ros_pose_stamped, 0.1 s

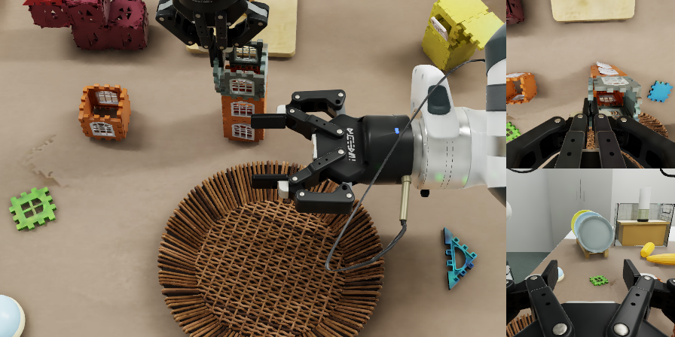R 413 16 186, -5 100 0, 100 5 0, 72. L 571 68 150, 0 -4 -100, -7 -100 4, 6. Camera -7 2 867, 50 2 -86, 4 -100 0
right_pose: {position: {x: 0.4132, y: 0.0159, z: 0.1862}, orientation: {x: -0.488, y: -0.512, z: -0.489, w: 0.510}}
right_gripper: {position: 0.0720}
left_pose: {position: {x: 0.5709, y: 0.0677, z: 0.1496}, orientation: {x: 0.999, y: -0.033, z: 0.000, w: 0.018}}
left_gripper: {position: 0.0058}

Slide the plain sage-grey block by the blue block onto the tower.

right_pose: {position: {x: 0.4134, y: 0.0160, z: 0.1863}, orientation: {x: -0.488, y: -0.512, z: -0.489, w: 0.511}}
right_gripper: {position: 0.0725}
left_pose: {position: {x: 0.5709, y: 0.0642, z: 0.1491}, orientation: {x: 0.999, y: -0.034, z: 0.000, w: 0.017}}
left_gripper: {position: 0.0000}
